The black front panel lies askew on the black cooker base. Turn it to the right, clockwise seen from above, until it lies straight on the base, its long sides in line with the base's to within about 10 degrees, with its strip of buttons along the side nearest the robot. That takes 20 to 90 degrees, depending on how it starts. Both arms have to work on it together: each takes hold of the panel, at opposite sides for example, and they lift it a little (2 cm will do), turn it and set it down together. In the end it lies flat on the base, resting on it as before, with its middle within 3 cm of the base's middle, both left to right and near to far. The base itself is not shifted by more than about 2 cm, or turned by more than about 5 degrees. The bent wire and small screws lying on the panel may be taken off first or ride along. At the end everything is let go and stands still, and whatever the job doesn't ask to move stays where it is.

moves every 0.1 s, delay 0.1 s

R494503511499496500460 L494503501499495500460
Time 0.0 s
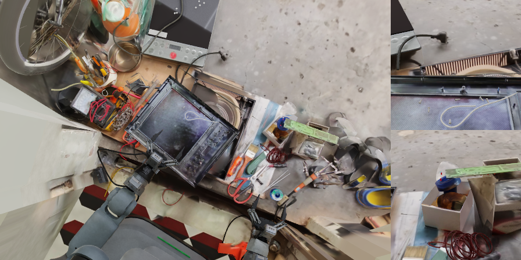C586 R572814209536527589593500462102e516790058 L481812266559525576579500439101e379791137

R488506522498492500460 L488506502498490500460
R481513538497486499460 L481514501495484499460e507500490
R476519549496482499460 L475519502494479499463e510502491
R475523552495481499467 L476524501494479500474
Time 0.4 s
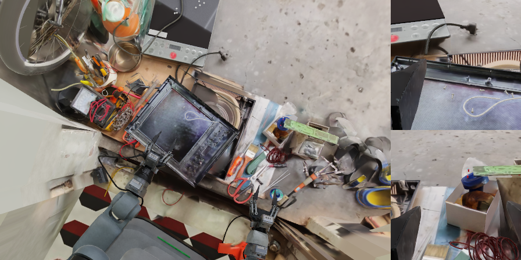C586 R566818220523530592597498477054e523794063 L473815268543528586590498455054e383791133

R475524551495481499480 L476527501493478500487
R476527550495481499493 L475529503493477499500e527512497
R478529550495482499500 L476530503494477499500e522514506
R478530550495482498500 L477531503495479500500
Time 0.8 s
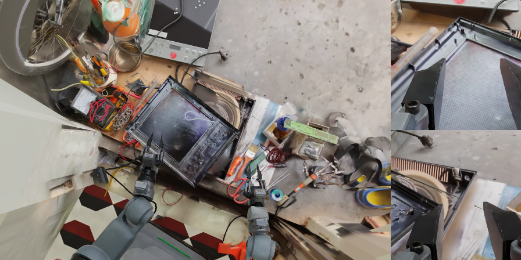C586 R555828241497537593600497505029e541801082 L461826269512537592599495489035e394795129

R477531549495482498500 L477533503494478499500
R478530549495482499500 L474532504494477499500e523518520
R477530550495482499500 L476531505494478499500e515520531
R478528551495482499500 L477528505495479500500
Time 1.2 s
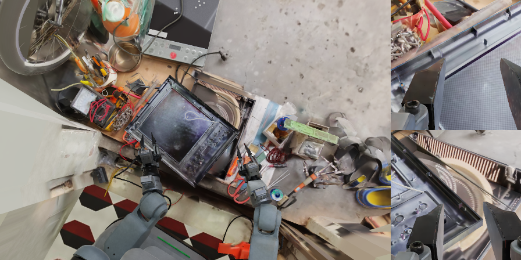C586 R544839260473543586595496532028e553804106 L449840269481545587597495523035e405801134

R478528551495482499500 L476526505495478500500
R479526552495482498500 L475524505494477500500e519517538
R478525552494482498500 L474520507494477500500e518516542
R485518541495486499500 L482512507496483500500
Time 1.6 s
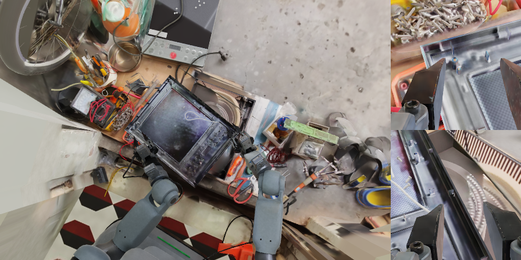C586 R531850284449549571580498560028e557799139 L436852270451553569581499558035e414808147

R492513529496491499500 L487507506498488500500
R500511512497496499500 L493505502499494500500e501503514
R501506503e504492509 L498502502e494501509
R502504499e505496501
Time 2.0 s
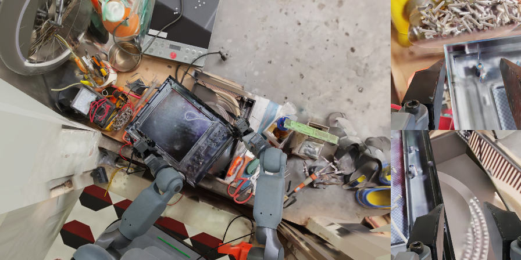C586 R529852292443551565575500566028e557792156 L433854271444554563575500566035e417811154

R501503499
hold
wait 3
R499502498 L499502498
R498504497 L498505497
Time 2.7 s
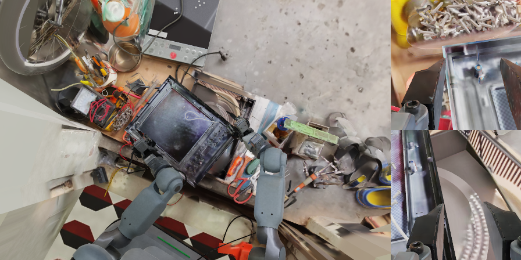C586 R529853291444551565575500566028e558791157 L433854272444554563575500566035e416811155

R498504498 L498505497
R497504498 L497505497e488499506
R497504498 L497506497e486499507
R496504497e506497500 L498504497
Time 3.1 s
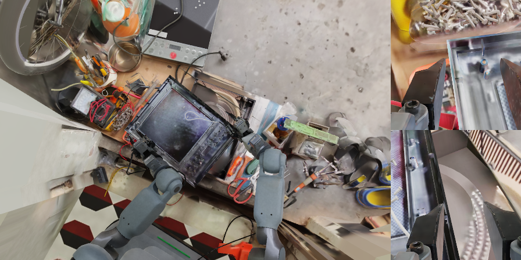C586 R529855291444551565575500566028e558792156 L432855271444554563575500566035e414810156

R496504498e507496500 L499506496
R498505497 L497506496
R498502499 L497505497
R498503498 L497506496e493499503
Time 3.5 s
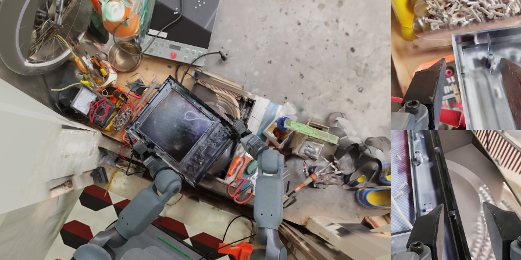C586 R528856290444551565575500566028e559791156 L431857270444554563575500566035e412810156

R497505497500499500500 L497507496e492499504
R497505497 L497505497500499500500
R498506499 L499506498
R498506500e503496503 L500507499
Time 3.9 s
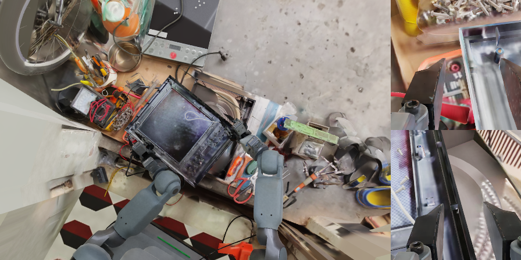C586 R527857289443551564575500566028e559791156 L430859269444554563574500567035e410810157

R498506499e504495503 L500506499
R501506499 L500506500
R502507499 L500506500
R501505500 L500505500
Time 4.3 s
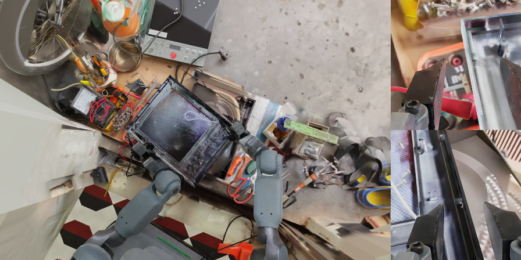C586 R527860289443551564575500567028e559790156 L430861269444554563574500567035e410810157

R499504501 L501504500e496500504
R498501501 L501503500e496500504
hold
hold
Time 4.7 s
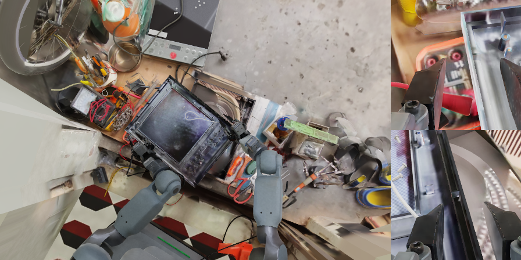C586 R527861289443551564575500566028e559790157 L430863269444554562574500567035e410810158

hold
R499500500500500500471 L500500500499500500465
R499500500500500500471 L500500500499500500465
R499499500500500500482 L500499500500500500478
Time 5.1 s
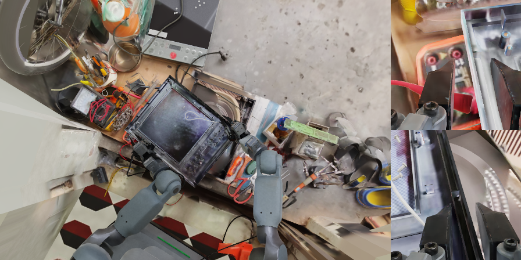C586 R527861289443552564575500567009e559790157 L431863269444555562574500567007e410810158

R499499501500500500491 L499500499500500500494
R499499501500500500491 L499500499500500500494
R499500501500500500491 L499500499500500501494
R499497501 L499497499
R499493501 L499494499
R500487501 L500489500
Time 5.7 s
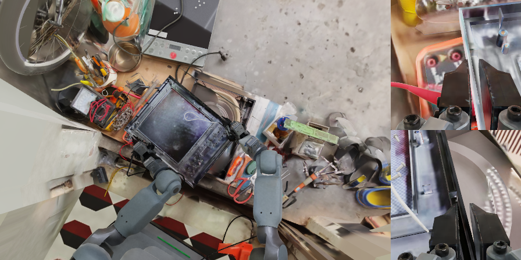C586 R527861288443553563574501567009e559790157 L430862268443555562574501567007e410810158

R501481503 L501484501
R501478504 L501481502
R501477504 L501481502
R501483504 L501488502
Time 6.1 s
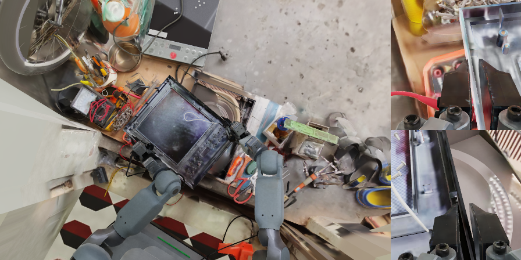C586 R527857288443553563574500567009e561790155 L430857268443555562574501567007e409810158

R500489505e506496500 L501494502
R500493504e505496501 L500498501
R501493505 L501498501
R501492505 L501498501
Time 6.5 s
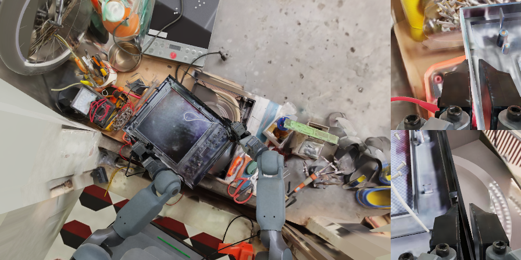C586 R527856288443553563574501567009e563789154 L430856268443555562574501567007e409810158

R501492505 L501497501
R501493504 L501498501
R501495504
R501497503
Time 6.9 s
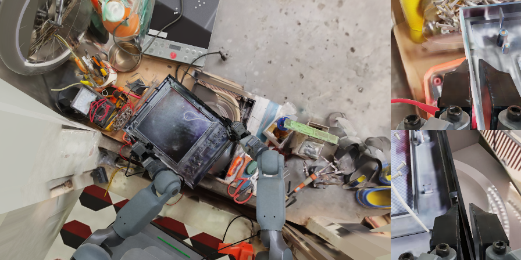C586 R527854288443552563574500567009e563789154 L430855268443554562574500567007e409810158

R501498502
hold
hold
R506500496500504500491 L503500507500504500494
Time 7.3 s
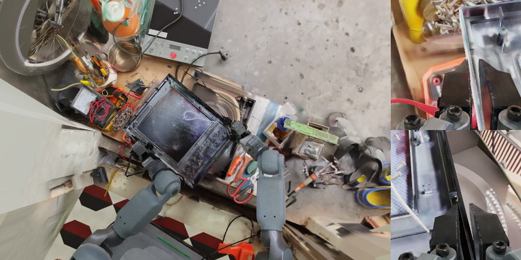C586 R527854289443552563574500567009e564790152 L430855269444554562574500567007e409810158

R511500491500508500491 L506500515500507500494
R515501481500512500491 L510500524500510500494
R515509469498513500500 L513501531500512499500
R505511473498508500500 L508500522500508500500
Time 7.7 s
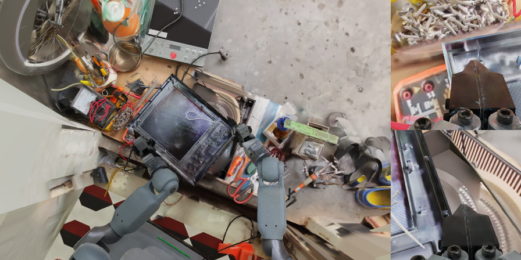C586 R535851285456551574585499552000e565793144 L435855278454555570583500555000e406810161

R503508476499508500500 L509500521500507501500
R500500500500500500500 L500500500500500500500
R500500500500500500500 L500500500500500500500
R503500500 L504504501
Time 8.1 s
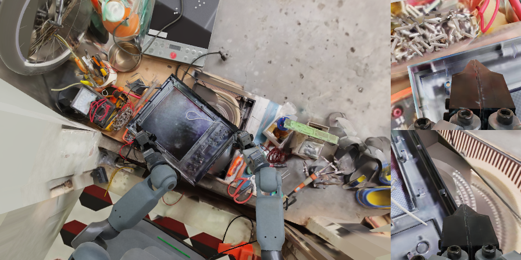C586 R538848285461548578589497546000e565795136 L437854281457555572586500551000e404810164

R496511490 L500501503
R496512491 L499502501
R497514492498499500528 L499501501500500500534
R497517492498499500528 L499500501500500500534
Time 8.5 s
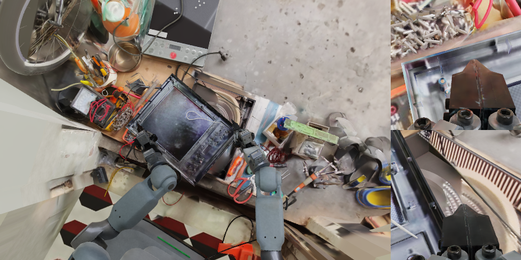C586 R537848285462548579589497545005e565796136 L438854281458554572586500551007e404810164

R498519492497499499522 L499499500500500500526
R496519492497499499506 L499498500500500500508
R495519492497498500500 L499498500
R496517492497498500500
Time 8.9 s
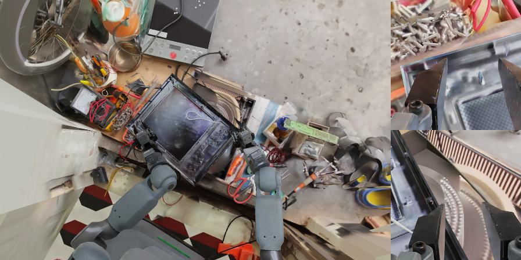C586 R538850285462548579589497545027e564796136 L438853282458554573586500550033e404810164

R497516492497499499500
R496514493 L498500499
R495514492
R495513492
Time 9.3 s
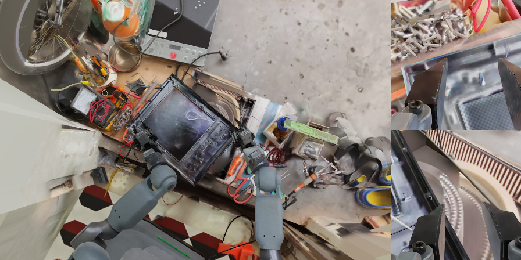C586 R538852285462548579590498545027e564796137 L438853281458554573586500550033e404810164

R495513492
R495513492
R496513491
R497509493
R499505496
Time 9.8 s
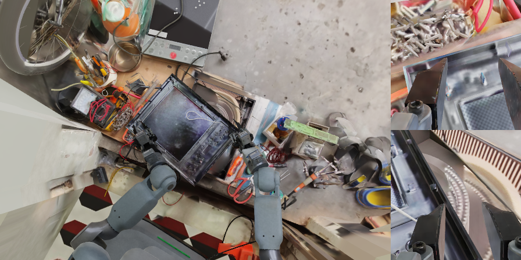C586 R537854283462550578589498545027e564796137 L437853281458554572586500550033e404809164

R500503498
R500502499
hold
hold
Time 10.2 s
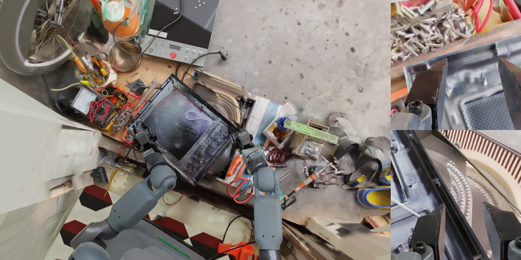C586 R537855283461550577589498546027e564796137 L437853281458554572586500550033e405810164

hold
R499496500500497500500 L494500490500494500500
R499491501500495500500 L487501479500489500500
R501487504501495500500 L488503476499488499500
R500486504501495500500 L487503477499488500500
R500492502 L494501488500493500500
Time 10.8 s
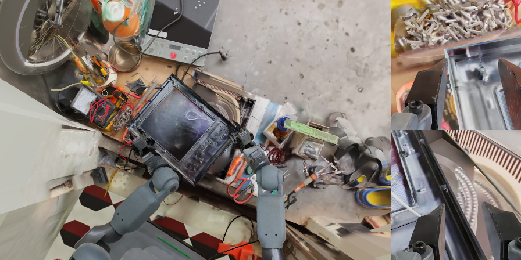C586 R536852283456550574586499552027e566794138 L432853274447555565578501563033e407810161

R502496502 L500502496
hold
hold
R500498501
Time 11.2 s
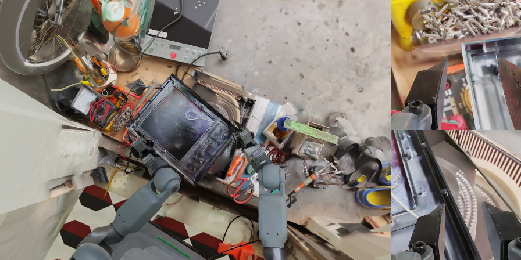C586 R536851283455550574585498553027e566794140 L431854271445555563575501566033e409810160

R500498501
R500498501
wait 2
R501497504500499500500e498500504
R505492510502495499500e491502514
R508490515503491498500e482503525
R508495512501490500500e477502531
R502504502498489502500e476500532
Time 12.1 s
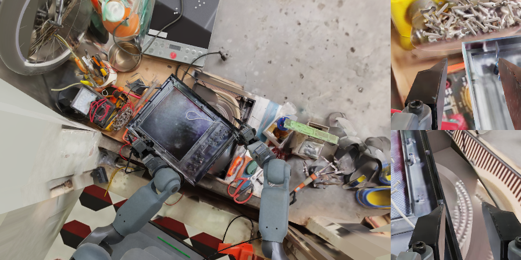C586 R536849286448550569578495562027e562794146 L431854271445555563575501566033e409810160

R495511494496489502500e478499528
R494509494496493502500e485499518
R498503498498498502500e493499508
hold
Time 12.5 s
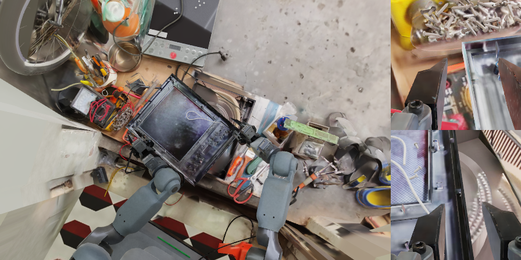C586 R534852284438552559569499573027e555794155 L431854271445555563575501566033e409810160

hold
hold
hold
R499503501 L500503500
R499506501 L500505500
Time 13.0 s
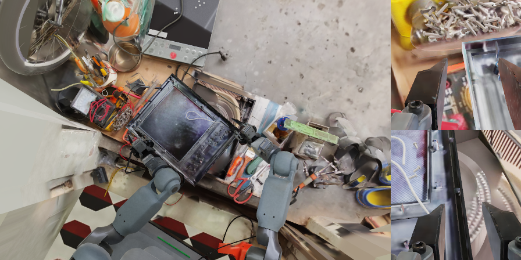C586 R535852284438552559569500573027e554794156 L431854271445555563575501566033e409810160

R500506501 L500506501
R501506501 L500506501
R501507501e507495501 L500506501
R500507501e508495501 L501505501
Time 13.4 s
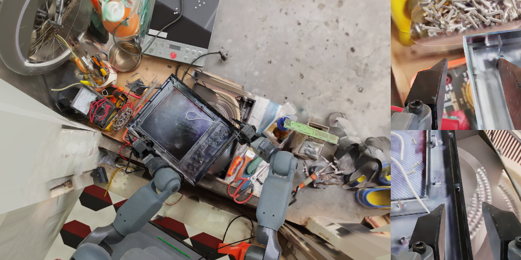C586 R534854285437550560569500572027e554793157 L431857271445555563575501566033e409810160

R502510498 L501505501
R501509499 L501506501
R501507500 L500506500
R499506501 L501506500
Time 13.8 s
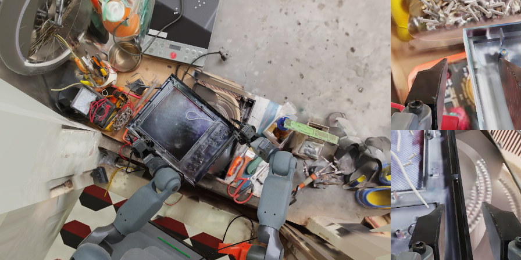C586 R535857284438552559569500573027e556792158 L431859271445555563575501566033e410810160

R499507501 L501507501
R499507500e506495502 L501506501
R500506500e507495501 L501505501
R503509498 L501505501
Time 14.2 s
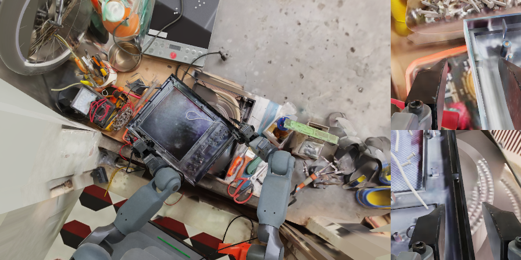C586 R534859285438551559569500573027e556791159 L431861271445555563575501566033e410810160

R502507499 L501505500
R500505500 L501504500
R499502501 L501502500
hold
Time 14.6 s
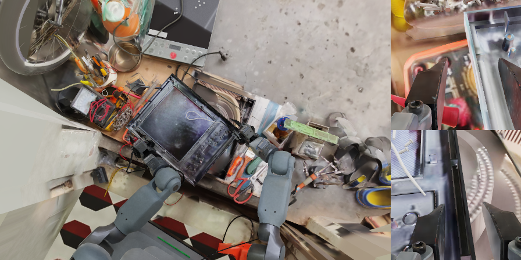C586 R535861284438552559569500573027e556790160 L431863271445555563575501566033e410810160

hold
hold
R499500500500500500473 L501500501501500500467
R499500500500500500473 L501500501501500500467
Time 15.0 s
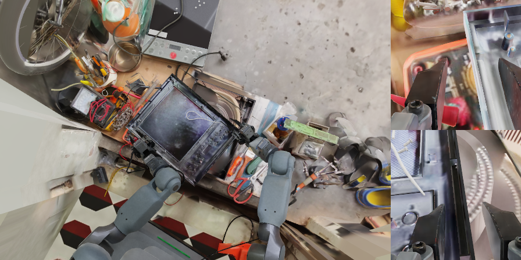C586 R535861284438552559569500573017e556790160 L431863272445554563575500566022e410810160

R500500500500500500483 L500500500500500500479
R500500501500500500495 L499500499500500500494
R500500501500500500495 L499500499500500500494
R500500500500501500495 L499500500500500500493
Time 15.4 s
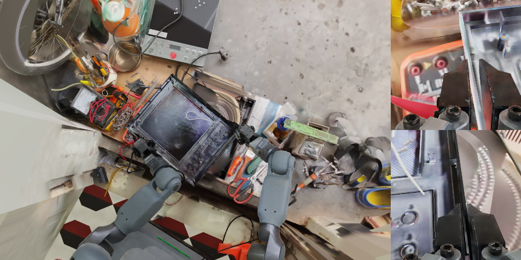C586 R535861284438552559568500573005e556790160 L431863272445554563575500566008e410810160

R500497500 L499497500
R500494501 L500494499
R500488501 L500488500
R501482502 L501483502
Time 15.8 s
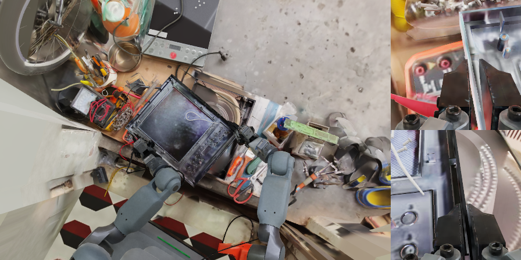C586 R534861283438553558569501573005e557791158 L431862271445555562575501566008e410810160

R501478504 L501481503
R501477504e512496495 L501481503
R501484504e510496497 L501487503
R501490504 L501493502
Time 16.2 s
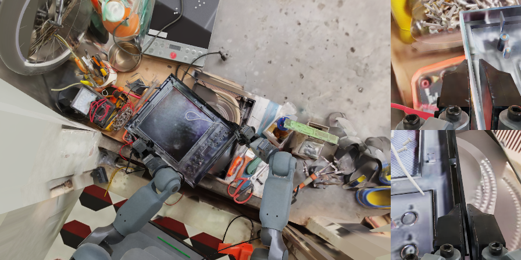C586 R535855283438553558569501573005e560791156 L431856271445555563575501566007e409810159

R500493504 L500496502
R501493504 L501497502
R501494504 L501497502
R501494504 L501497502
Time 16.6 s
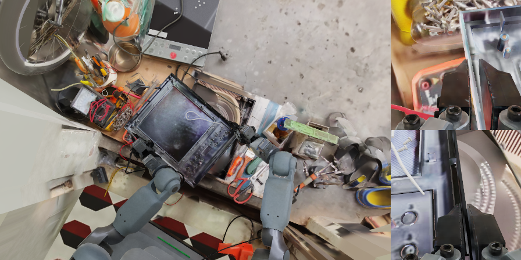C586 R534855283438553558569501573005e560790155 L431856271445555563575501566007e409810159

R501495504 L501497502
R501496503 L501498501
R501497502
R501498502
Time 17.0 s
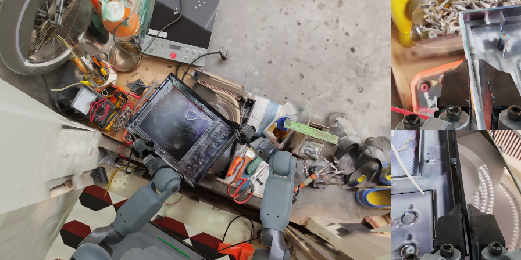C586 R534854284438552559569500573005e561791154 L431855271445554563575500566007e409810160

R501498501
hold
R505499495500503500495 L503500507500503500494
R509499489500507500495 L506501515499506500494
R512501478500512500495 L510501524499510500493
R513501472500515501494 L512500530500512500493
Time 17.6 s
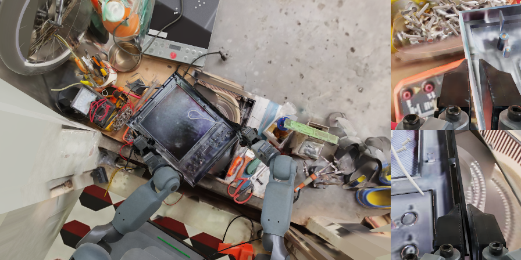C586 R539854281445552565576500565006e561794146 L435855277451555568581500558008e407810162

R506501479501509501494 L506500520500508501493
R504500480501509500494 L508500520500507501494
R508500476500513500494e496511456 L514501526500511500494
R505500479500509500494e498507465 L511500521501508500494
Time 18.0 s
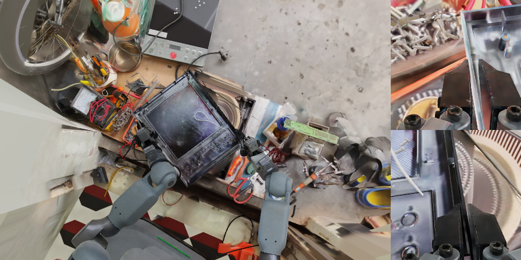C586 R544854272458552575587500549006e560800129 L441855288463555575589500545007e404810168

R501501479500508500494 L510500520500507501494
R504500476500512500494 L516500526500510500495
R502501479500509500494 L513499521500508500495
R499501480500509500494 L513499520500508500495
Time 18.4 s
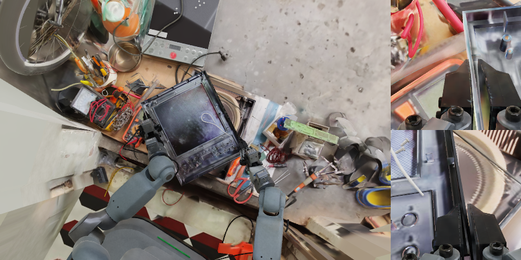C586 R546854264469552580593500536006e556803115 L446855296472555579594500534006e402809175

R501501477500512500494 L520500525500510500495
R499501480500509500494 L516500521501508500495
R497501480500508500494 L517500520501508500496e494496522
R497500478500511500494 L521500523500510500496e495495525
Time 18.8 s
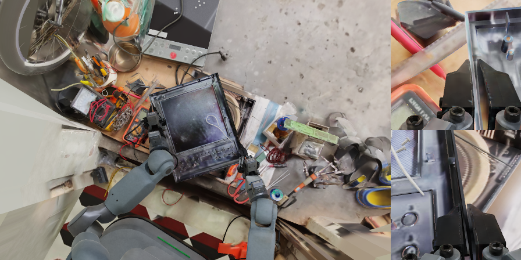C586 R548854258481552584597499522006e550805105 L454856303482555581598500522005e401808180

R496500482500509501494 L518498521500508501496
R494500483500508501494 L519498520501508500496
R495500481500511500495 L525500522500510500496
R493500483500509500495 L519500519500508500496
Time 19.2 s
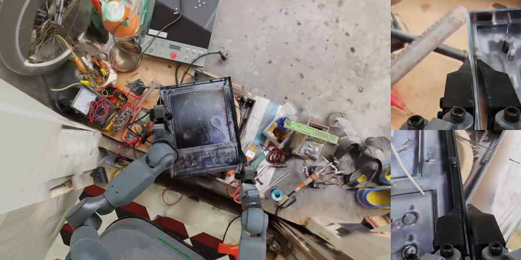C586 R548854249497552585600500504005e540807096 L465856312495555583600500505005e400807189

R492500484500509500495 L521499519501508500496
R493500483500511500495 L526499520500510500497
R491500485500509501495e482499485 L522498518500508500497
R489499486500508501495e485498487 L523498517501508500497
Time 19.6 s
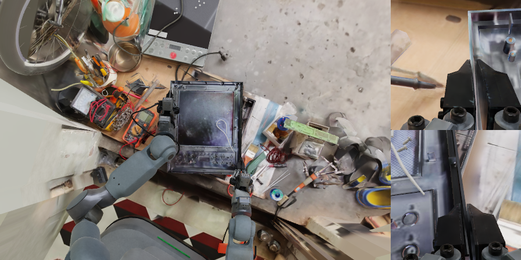C586 R548854244509552585599500490005e531807090 L474856318506555583600500493004e401805196

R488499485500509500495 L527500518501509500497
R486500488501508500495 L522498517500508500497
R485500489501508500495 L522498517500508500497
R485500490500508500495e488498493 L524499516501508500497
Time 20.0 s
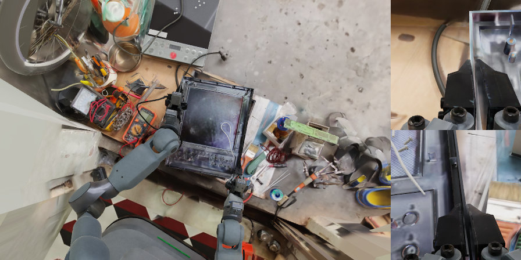C586 R546854238523552582596499473005e523807086 L487856324519556581597500477004e404803203

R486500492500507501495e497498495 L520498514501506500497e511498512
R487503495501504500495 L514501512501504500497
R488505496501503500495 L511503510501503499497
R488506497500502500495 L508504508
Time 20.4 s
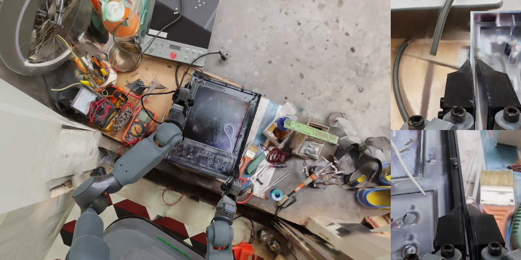C586 R544855235532552579593499463005e520807085 L495858327526555579595500469005e408802208

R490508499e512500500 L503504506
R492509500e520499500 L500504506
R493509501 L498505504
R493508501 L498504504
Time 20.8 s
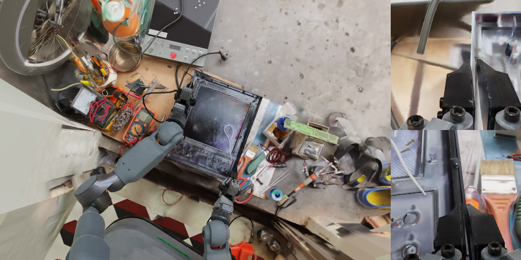C586 R543858234533552579592500462005e522807085 L496861328526555579595500468005e409802209

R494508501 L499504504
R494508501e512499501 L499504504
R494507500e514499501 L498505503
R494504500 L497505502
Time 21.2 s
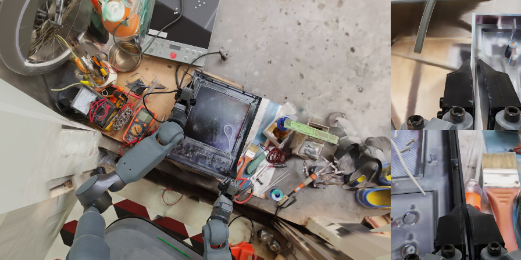C586 R543861235533552579592500462004e524807086 L497861328527554580595500468005e410802209

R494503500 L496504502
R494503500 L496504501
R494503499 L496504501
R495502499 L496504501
